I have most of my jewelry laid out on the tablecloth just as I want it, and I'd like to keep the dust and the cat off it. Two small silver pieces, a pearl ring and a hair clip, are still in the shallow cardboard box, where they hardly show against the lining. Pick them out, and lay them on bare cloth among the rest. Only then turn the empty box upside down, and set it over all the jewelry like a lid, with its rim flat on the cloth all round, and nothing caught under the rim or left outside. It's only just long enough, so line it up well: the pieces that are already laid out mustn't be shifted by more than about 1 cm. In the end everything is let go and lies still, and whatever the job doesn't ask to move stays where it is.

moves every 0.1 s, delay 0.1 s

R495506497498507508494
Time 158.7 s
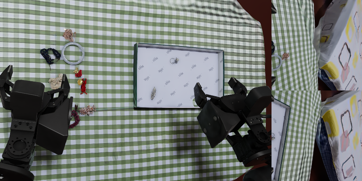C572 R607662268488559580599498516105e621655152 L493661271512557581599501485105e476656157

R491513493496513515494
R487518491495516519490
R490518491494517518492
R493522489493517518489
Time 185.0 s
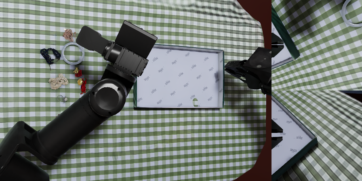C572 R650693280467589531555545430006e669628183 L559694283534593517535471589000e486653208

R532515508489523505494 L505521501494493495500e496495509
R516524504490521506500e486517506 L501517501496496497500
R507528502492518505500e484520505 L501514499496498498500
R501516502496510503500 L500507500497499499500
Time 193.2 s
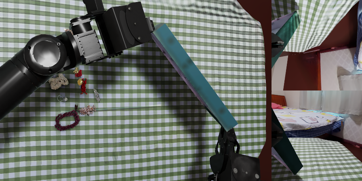C572 R624667231526534590500593464000e615610106 L564664301582544536544411509000e457632223

R486495506503497501500e518506504 L524503470498509497500
R484493508503495501500 L522503472498508498500
R485493508503495502500 L522502471498508498500
R487493508503496502500 L523502470498509498500
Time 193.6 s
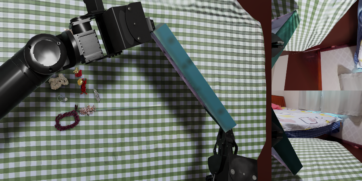C572 R624668231527534590500593464000e617611106 L564665301583543535543410508000e457632223

R487492508503496501500 L523502470497509498500
R487492508503496501500 L523502470497509498500
R487493508503496501500 L523502470497509497500
R487493507503496501500 L523502469498509497500
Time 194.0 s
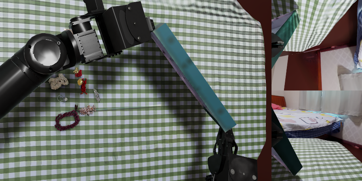C572 R624667231526534590500594465000e617611106 L564665301583544535544410508000e457631223

R487493507503496502500 L523502469498509497500
R487493507503496502500 L523502469497509498500
R487493507503496501500 L523502469497509498500
R487493507502496501500 L523502469497509497500
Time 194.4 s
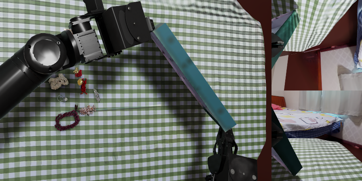C572 R624667231526534590500594465000e617611106 L564665301583544535544410508000e457632223

R487493507502496501500 L524501469498509497500
R487492507503496502500 L523501469498509497500
R488492508503496502500 L523502469497509498500
R488492508503496501500 L523502469497509498500
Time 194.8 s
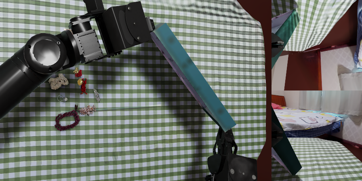C572 R624668231526534590500593464000e617611106 L564665301583543535544410508000e457632223

R488492508503496501500 L523502469497509497500
R488492508503496501500 L523501470498509497500
R488492507503496501500 L523501469498509497500
R488492507503496501500 L523502469497509498500
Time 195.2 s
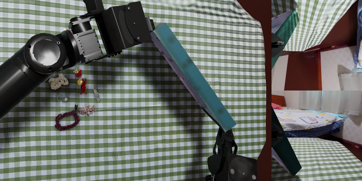C572 R624668231526535590500593464000e617611106 L564665301583543535543410508000e457632223

R488492508503496501500 L523502469497509498500
R488492508503496501500 L523502469498509498500
R488492507503496501500 L523501470498509497500
R488492507503496501500 L523501470498509497500
